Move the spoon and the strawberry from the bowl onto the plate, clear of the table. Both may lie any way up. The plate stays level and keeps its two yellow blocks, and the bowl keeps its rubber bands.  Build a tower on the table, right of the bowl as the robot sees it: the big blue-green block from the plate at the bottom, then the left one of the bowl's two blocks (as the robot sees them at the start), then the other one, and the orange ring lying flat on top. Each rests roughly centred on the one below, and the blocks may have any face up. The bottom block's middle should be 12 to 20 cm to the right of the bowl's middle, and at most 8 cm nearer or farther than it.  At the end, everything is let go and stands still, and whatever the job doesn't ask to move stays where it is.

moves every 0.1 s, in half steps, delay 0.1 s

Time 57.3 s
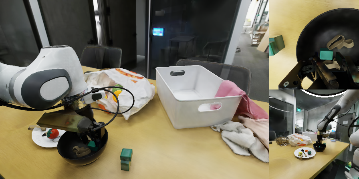C529 R460609344510599500405510529050e406478259

R502514501505500498500
R503508499505500498500
R503506499505500498500
R503506499
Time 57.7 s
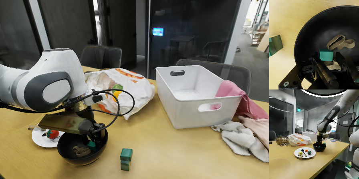C529 R460610345510599500405510529050e407478260

R503506499
R501506496
R501504496
hold
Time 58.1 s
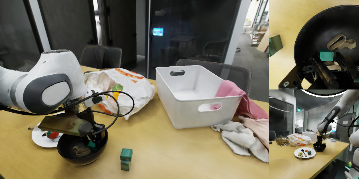C529 R460611345511599502405510529050e407478260

hold
hold
hold
hold
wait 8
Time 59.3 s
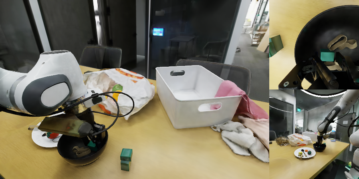C529 R460611345511599503405510529050e407478260

hold
R498500499500500500460
R498500499500500500460
R498500499500500500460
R498500499500500500465
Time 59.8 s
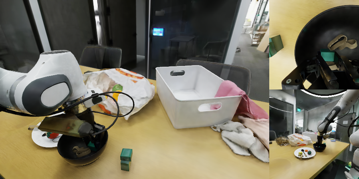C529 R460611345512599503405510529034e407478260

R496502499500500500468
R496502499500500500468
R498502499500500500468
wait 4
R498470499
R498440499
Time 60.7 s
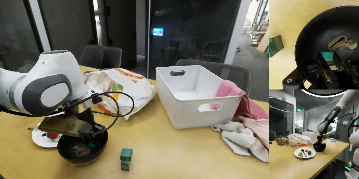C529 R460611345512599503405510529032e406478259

R501406498
R507378498
R539382486497492501490
R567396472496488505490
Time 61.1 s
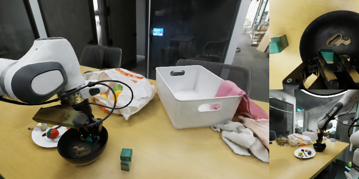C529 R460601344512599502406511531032e401478254

R600434456495486509490
R623466449494484513490
R635490445493482514490
R639502446491480514490
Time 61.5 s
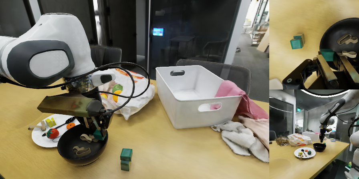C529 R473590337510599503404509528032e399479249

R620506459490482511490
R601508469490484509490
R568506485491488508490
R544502494492490504490
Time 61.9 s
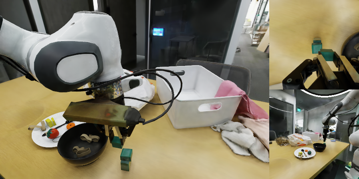C529 R487591330505600501403505523032e406477252

R530500500493490502490
R523498500493492502490
R522498499495492502490
R522498499495492502490
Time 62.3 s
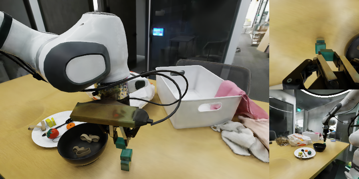C529 R489591330504600501402504521032e408477254

R520500498496494501490
R516502497
R509502499
hold
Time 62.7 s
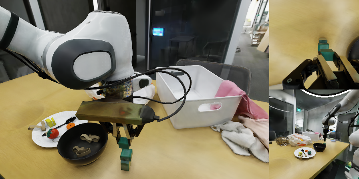C529 R492591330504600499402504518032e410477255

hold
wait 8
R498514499498498499490
R498528499496496499490
R498536499
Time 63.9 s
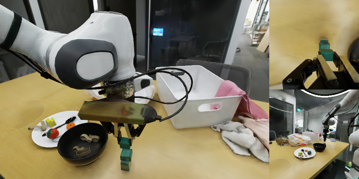C529 R492591330504600498402504518032e411477255

R499542502
R502538507
R504534508
R505528510
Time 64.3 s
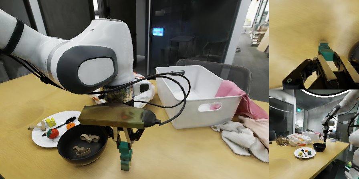C529 R492594329503600496401504516032e412477256

R505524510
R505520510
R505516510
R503516510
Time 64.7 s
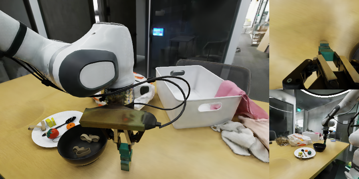C529 R492596329503600496401504516032e413477257

R503514510
R504514508
R503510503
R502506501
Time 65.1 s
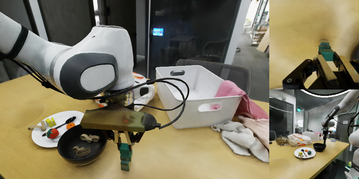C529 R492597330504600497401504515032e414477257

hold
hold
hold
hold
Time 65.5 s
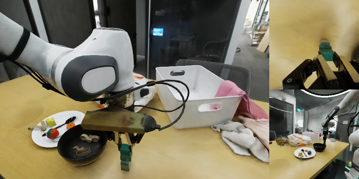C529 R492598330504600497401504516032e414477258

hold
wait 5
R500496500500500500521
R500496500500500500521
R500496500500500500521
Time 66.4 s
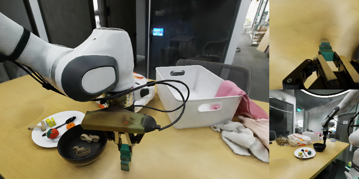C529 R492598330504600497401504516036e414477258

R500496500500500500513
hold
hold
hold
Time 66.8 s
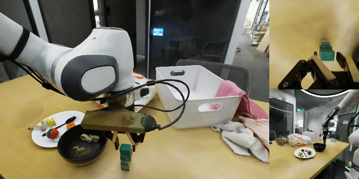C529 R492598330504600497401505516052e414477258

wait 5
R497466501
R496432501
R462422525499490502500
R426426549501482503500
R385456577502472505500
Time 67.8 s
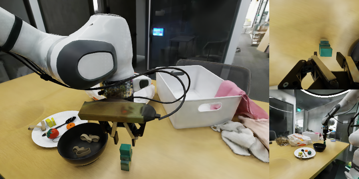C529 R491590331505600496401506515052e411477256

R358484593504466508500
R348504598504464508500
R346512597503464510500
R349516596503466510500
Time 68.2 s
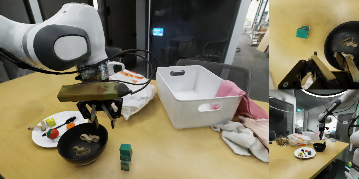C529 R472587344505600497400505499052e406477254

R351516597503466510500
R352520604505466510500
R352526610504466512500
R359540610504470512500
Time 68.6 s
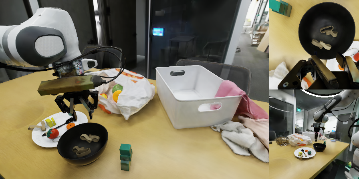C529 R450588356505600498402504480052e405478255

R365554610504472512500
R389560595503478510500
R413560580501482509500
R450546559502490507500
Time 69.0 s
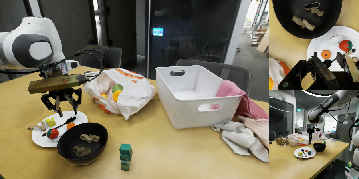C529 R431594368503600499406502466052e409478261

R475530542502494507500
R490516530
R494508523
R495506521
